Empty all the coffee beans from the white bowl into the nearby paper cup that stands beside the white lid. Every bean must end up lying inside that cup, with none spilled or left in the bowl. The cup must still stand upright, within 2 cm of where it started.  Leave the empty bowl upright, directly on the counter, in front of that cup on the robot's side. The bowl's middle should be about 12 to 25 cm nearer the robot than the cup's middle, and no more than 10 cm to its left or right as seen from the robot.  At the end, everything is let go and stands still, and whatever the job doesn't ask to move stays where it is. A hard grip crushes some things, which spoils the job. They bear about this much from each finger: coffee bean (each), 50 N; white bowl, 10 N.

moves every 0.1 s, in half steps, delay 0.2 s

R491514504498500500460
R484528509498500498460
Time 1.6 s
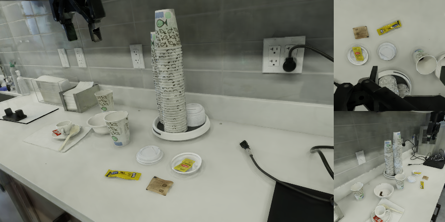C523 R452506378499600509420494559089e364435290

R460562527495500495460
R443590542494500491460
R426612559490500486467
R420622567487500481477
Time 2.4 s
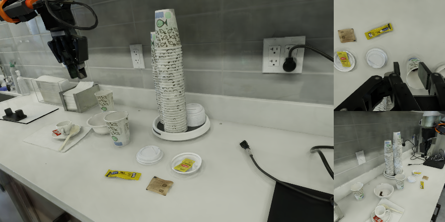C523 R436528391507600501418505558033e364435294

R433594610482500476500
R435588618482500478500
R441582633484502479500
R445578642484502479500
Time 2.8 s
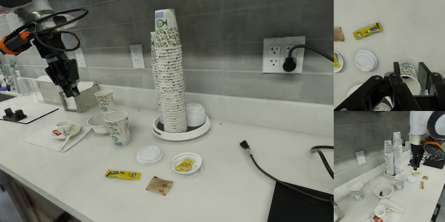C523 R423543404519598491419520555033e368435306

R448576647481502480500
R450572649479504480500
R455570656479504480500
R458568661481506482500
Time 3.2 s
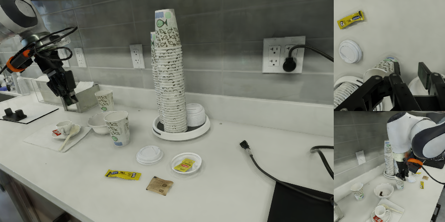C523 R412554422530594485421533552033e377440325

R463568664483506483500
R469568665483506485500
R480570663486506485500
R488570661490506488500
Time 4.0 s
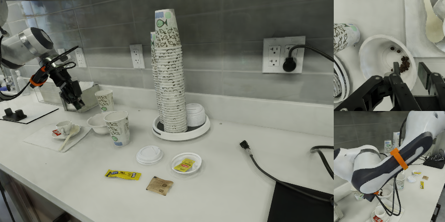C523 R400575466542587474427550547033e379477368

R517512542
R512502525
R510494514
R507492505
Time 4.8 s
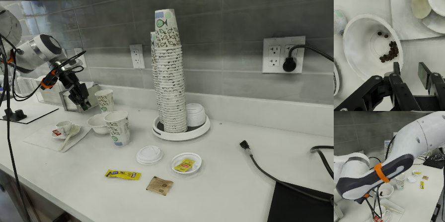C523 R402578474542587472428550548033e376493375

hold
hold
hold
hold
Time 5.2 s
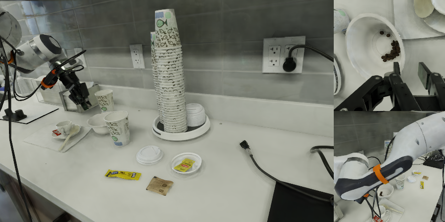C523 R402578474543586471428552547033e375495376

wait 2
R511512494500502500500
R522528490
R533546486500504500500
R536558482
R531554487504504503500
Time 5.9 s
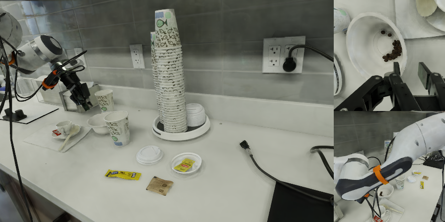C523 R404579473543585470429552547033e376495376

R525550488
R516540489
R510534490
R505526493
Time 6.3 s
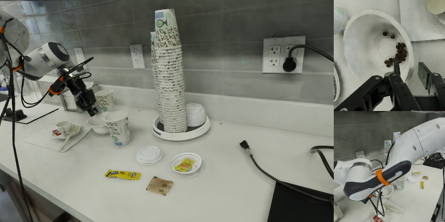C523 R409586471543585469429553547033e378497376

R503522493
R503522493506502499500
R505522493506504499500
R506522491506504499500
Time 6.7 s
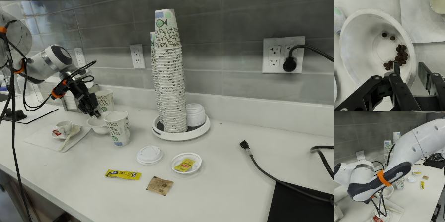C523 R410590470542585469429552547033e379497376

R505520493506504501500
R505518493506502501500
R503514494506502501500
R501512496506502501500
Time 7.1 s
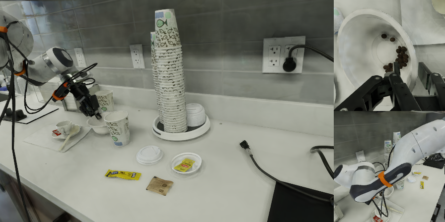C523 R411592469543585469429553547033e380497376

R498508498506502501500
R496506497506502499500
R496506497506502499500
R496506497506504499500
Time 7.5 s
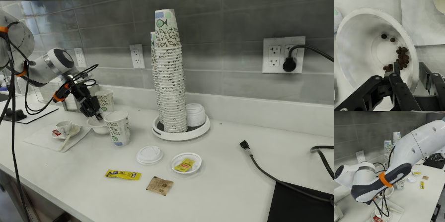C523 R412593469542585469429553547033e380497376

R497504493
R498500489
R498498489
R498498491
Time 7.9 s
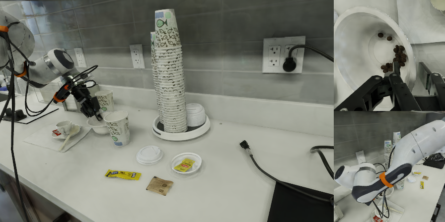C523 R412594470542586471430551549033e381496376

R497500495
R496500497
hold
hold
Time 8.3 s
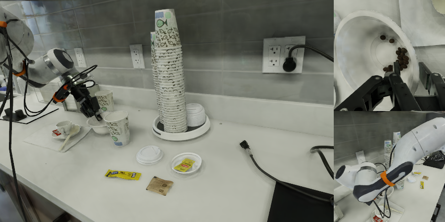C523 R412593469543586471430552549033e381494375

hold
R499502504
R499502504
R499502504
R499502504
R499502504
hold
R499502504500500502476
R499502504500500502476
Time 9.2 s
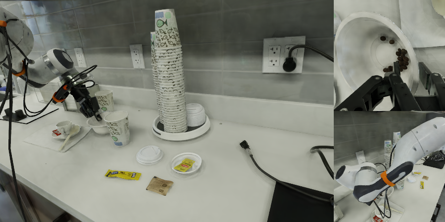C523 R412593468543586470430552549033e381494375

R500502502500500502480
R500502502500500502490
hold
hold
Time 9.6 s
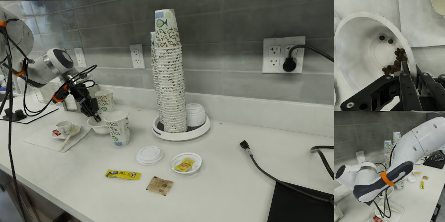C523 R412593469542586471430551549009e381494375

R500504502
R498504500
hold
hold
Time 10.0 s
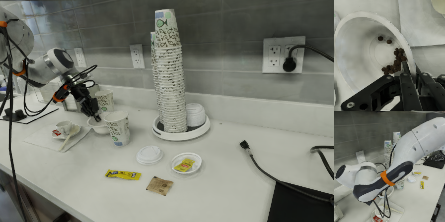C523 R412593469542586471430551550010e381494375

hold
hold
R500494498
R500488498
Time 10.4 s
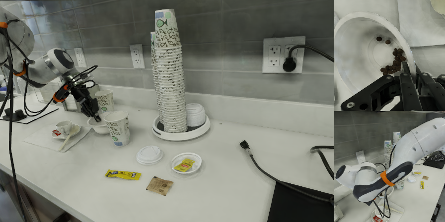C523 R412594469542586471430551549010e381495375

R500464498
R500444498
R501412494
R500388490
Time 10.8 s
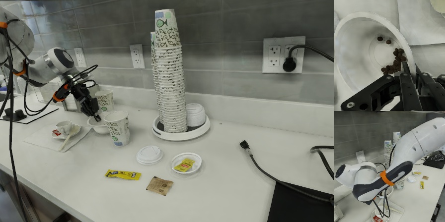C523 R412593470541586471429550549010e381494375

R501374486
R499370484
R499394482
R499418482
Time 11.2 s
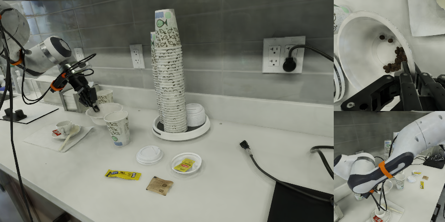C523 R412580471541587472429550550010e381490374

R499452482
R499474484
R499486484
R499488484
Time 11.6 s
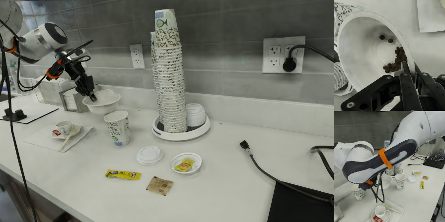C523 R412569470541587472429549550010e380485372

R499488486
R499488486
R498488487
R498488489
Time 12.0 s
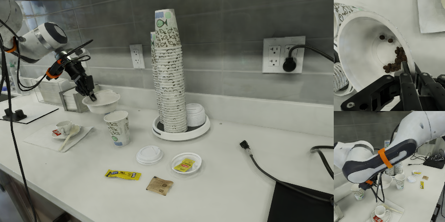C523 R412569470541587471429550550010e380485372

R499490492
R501494492
R503498494
R505500497
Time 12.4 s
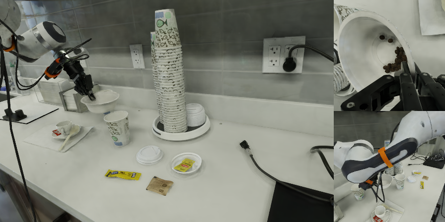C523 R411567469541586471429551549010e380484372

R504502501
R502502502
R499502504
R499502506
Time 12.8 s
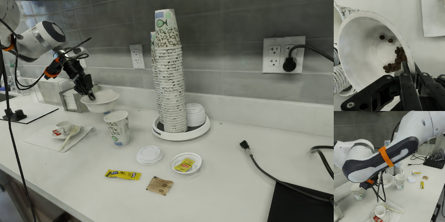C523 R412567468542586470429551549010e380483371

R499502506
R499502506
R499502504
R499502504
R501502504
R501502504
hold
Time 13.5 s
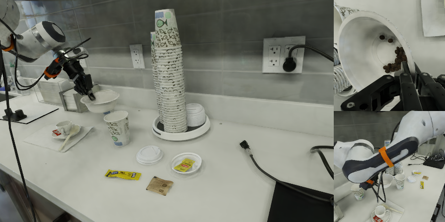C523 R412567468542586470430551549010e380483371

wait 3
R499498494498494500500
R500492488496488501500
R505480464493472503500
R511466443489456504500
R522452413485440503500
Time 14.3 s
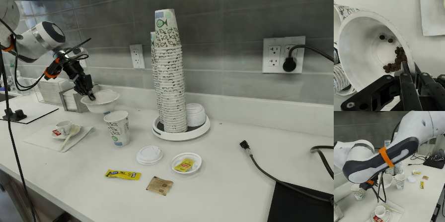C523 R411568468542586472428551547010e380479369

R531442388483430503500
R535444368481422505500
R535448354479418504500
R539458345477416502500
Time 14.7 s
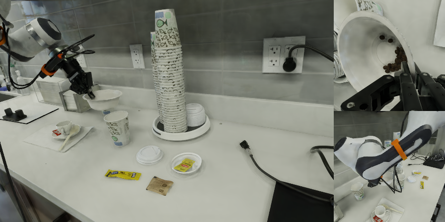C523 R415562460546586480416550522010e382466359

R540464343479414502500
R545468348481414503500
R546468352481414503500
R551468359482414501500
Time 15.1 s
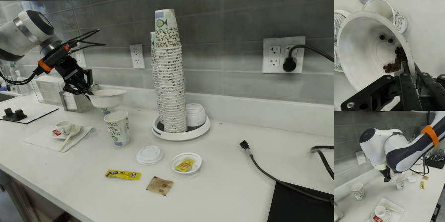C523 R422558442548587490413546484010e383449340

R554468366482414499500
R556470372482414499500
R560472377484414499500
R562474383484416501500
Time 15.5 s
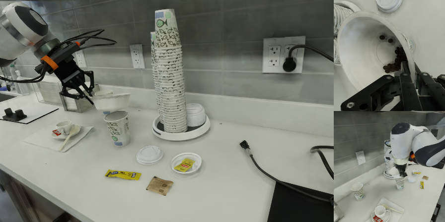C523 R431556423547588501425541448010e379439322

R561476391483418503500
R554476408486428501500
R546478427488436500500
R529480453490450498500
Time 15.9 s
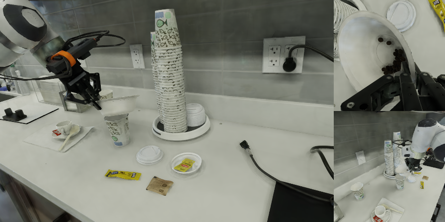C523 R441555408542590510445534424010e374436310

R517482473493460497500
R506484491494472497500
R500486502496480497500
R497486507498486498500
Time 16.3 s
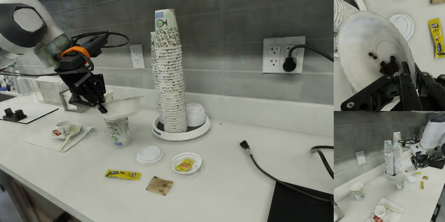C523 R447554398538591515461530413010e372435304

R496486511499488496500
R496486511499490496500
R496486509499490496500
R496488509499492496500
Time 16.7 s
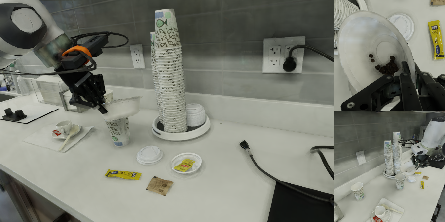C523 R447554398538591516464530411010e372435303

R499490506498494498500
R499496504
hold
hold
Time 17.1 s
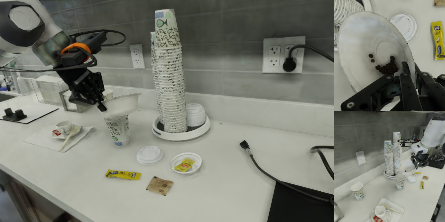C523 R446552399538591517468530410010e371435302

hold
hold
hold
hold
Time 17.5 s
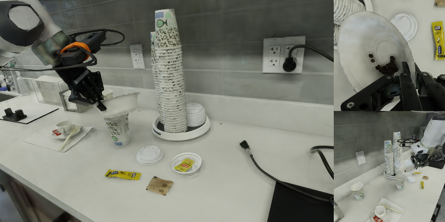C523 R446552399538591517469530410010e371435302

R502498498494502497500
R502494500489502496500
R504486503474502489500
R505476507464502483500
R505470517457504478500
R506472523456504475500
R504476531456504475500
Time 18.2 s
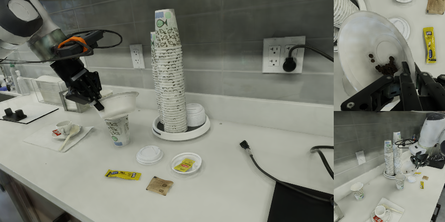C523 R445550398544590503471517406010e370435304

R503482537453504477500
R503486541455504477500
R504490545457504478500
R503494547461504479500
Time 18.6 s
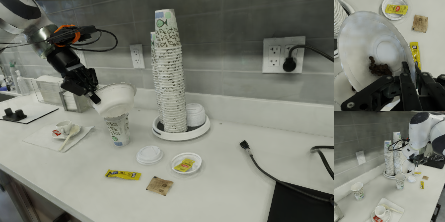C523 R444545399553583484472500404010e372436310

R503498547463504479500
R503500547467504482500
R502502545471504482500
R502502545476504485500
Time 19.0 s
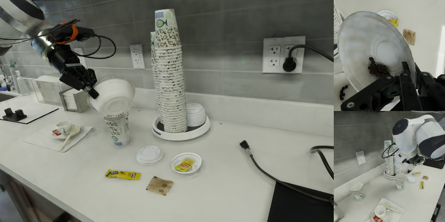C523 R442543403561571466472480406010e377439322

R501502541478504486500
R501502539480504486500
R502502535482502487500
R502504535484502487500
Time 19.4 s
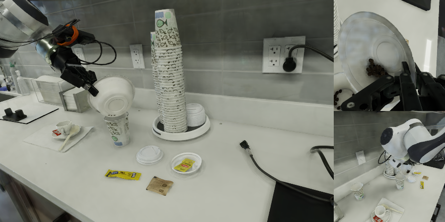C523 R441542406564564458470471409010e380442330

R502504531486502489500
R501502529488502490500
R501502529488502490500
R501502529488502490500
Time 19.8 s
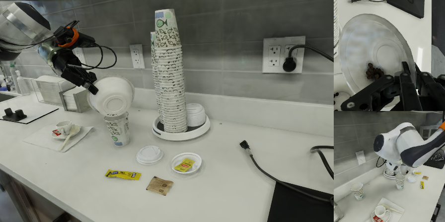C523 R441542408567558453469465412010e382445336

R501502529488500490500
R501504529487500492500
R501504529487500492500
R501504527487500492500
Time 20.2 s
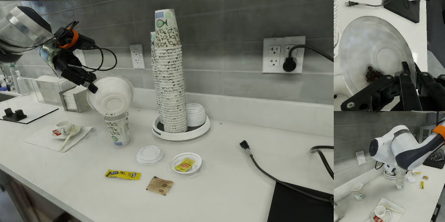C523 R440541410568553450467461414010e382448340

R501502527485500491500
R501502529485500491500
R501502529485500491500
R501502529485500491500
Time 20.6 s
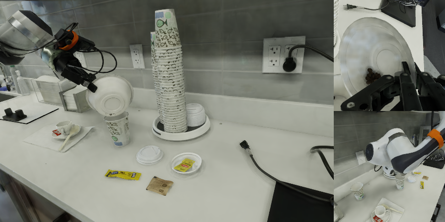C523 R439541412570548447465458416010e383451344

R501502529485500491500
R503502529485498491500
R503502529485498491500
R503502529485498493500
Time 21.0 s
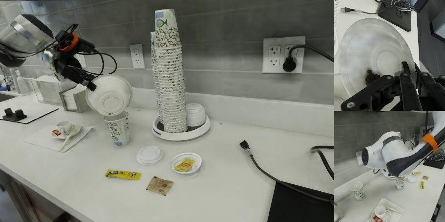C523 R438540414571542444464453419010e383454349

R505502527485498495500
R507500528482496499500
R509498528480494500500
R511496530479492504500
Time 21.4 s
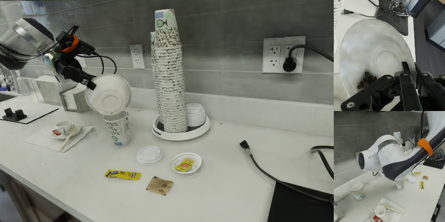C523 R437540416572538442465448422010e383457352

R510496532477492506500
R512494535474492509500
R511494537470490511500
R513494539467490514500
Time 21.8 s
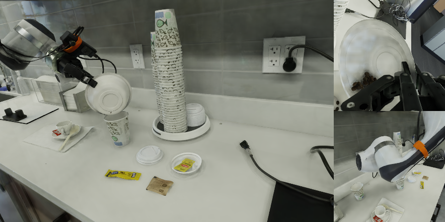C523 R438539418572536441471439427010e383460355

R513496541465488516500
R512496543460488517500
R512498545460490519500
R512500547458490519500
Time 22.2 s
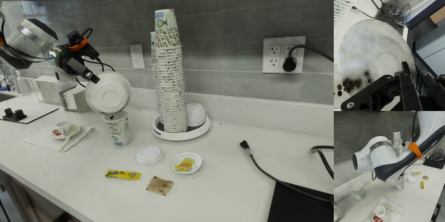C523 R439537422573534440482425436010e383463358

R510504547461492515500
R509506540470494511500
R506508536472496509500
R504506533472496509500
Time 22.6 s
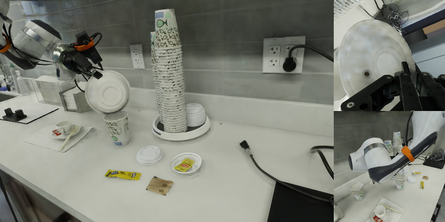C523 R440535426572530438494413451010e383468362

R504504533470496509500
R504504533472496509500
R502506531474496507500
R502508525481498503500
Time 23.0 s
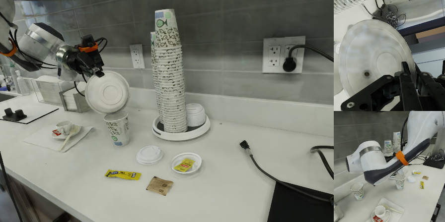C523 R441535429572527436501407462010e382473366

R500508520488500500500
R501506516493500497500
R501504514495500495500
R502504513497500495500
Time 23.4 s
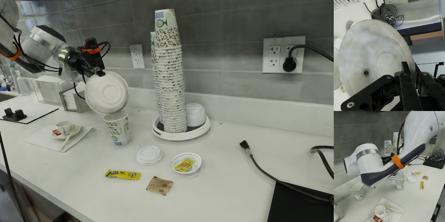C523 R441536430571525435505405468010e382477368

R502504511497498495500
R501506508497498495500
R499504506
R499502504
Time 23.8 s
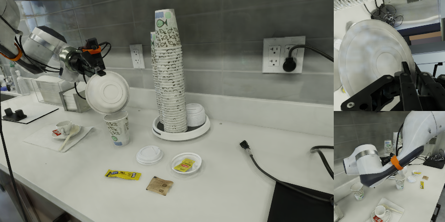C523 R441536432572524435504405469010e381479369

hold
hold
hold
hold
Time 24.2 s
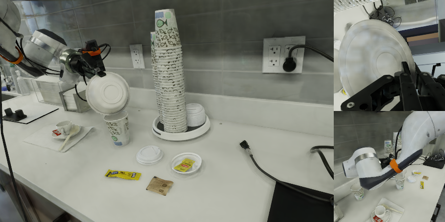C523 R441536432573522435503405470010e381480370

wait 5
R496498487504504499500
R492496480509508496500
R478494455525518488500
R465492435538526483500
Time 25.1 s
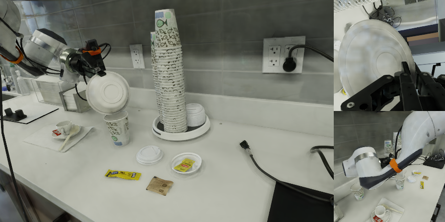C523 R441536432572522435502405470010e381480370

R453490416549534477500
R445488402554538471500
R440492397558540470500
R440498397559540468500
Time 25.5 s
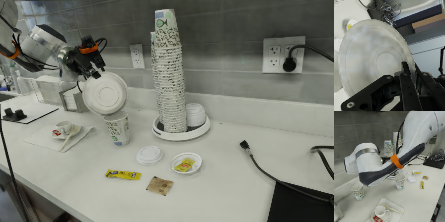C523 R437536426566527430489411456010e381476367

R441510402561540467500
R442518406563538467500
R444528408563540467500
R444534410563540467500
